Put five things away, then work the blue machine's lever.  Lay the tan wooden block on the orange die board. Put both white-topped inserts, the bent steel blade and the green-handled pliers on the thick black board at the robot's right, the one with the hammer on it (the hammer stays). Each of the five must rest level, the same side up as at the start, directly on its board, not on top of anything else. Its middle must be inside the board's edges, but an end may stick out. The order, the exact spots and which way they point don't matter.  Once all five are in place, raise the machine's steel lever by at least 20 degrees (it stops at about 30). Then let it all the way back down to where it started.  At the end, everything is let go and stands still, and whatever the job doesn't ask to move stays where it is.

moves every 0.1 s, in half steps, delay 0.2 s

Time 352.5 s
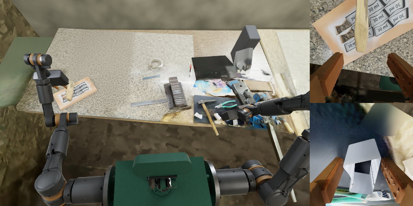C561 R616745358496597525402501481037e623605307 L361713392500599513600499509043e373700335

R500478494
R503454486
R512426467500500500514
R521410449500500500514
R536422426496496502507
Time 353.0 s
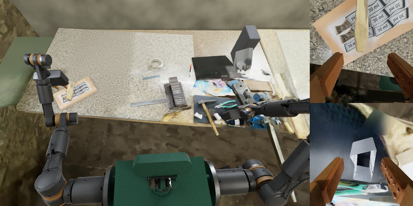C561 R617737353497597524402501481043e630602295 L361713392500599513600499509043e373700335

R549440406492490500500
R559458401492490500500
R567468401492492500500
R583480410484496497500
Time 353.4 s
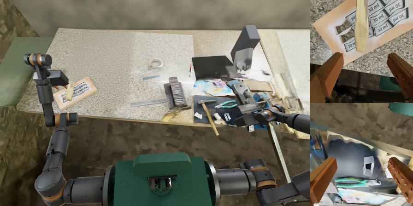C561 R627723334496598518403501475051e645602268 L361713392500599513600499509043e373700335

R594488423476498495500
R605500435466502492500
R613508444458506490500e532520538
R608512455460506490500e529516556
